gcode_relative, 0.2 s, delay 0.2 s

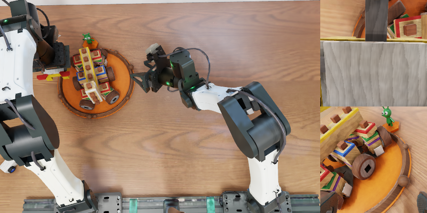R 421 96 94, 42 83 -37, 77 -54 -34, 75. L 416 351 146, 17 0 -99, 12 -99 2, 72. Camera 23 33 887, 32 0 -95, -1 -100 0

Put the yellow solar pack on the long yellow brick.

T2 G91 G1 X-0.8 Y-23.3 Z-10.1 A0.2 B-0.3 C1.0 S31.0
